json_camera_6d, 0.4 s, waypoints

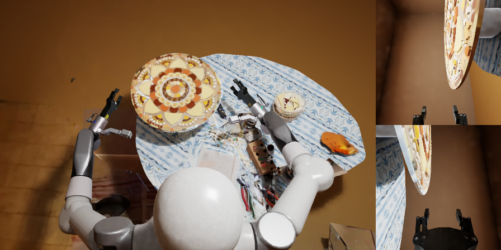R 226 -190 1275, -60 -74 29, 2 -38 -93, 61. L -331 -142 1254, 42 -83 35, 0 39 92, 61. Camera 1320, 1 -39 -92
{"right": {"position": [0.226, -0.190, 1.275], "rotation": [-0.797, 0.552, -0.245, 0.024, -0.376, -0.926], "gripper": 0.061}, "left": {"position": [-0.331, -0.142, 1.254], "rotation": [0.907, 0.388, -0.165, 0.000, 0.391, 0.920], "gripper": 0.061}}

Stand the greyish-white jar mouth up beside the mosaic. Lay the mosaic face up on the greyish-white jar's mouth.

{"right": {"position": [0.229, -0.186, 1.280], "rotation": [-0.799, 0.550, -0.241, 0.004, -0.397, -0.918], "gripper": 0.062}, "left": {"position": [-0.331, -0.141, 1.256], "rotation": [0.906, 0.391, -0.161, -0.011, 0.403, 0.915], "gripper": 0.062}}
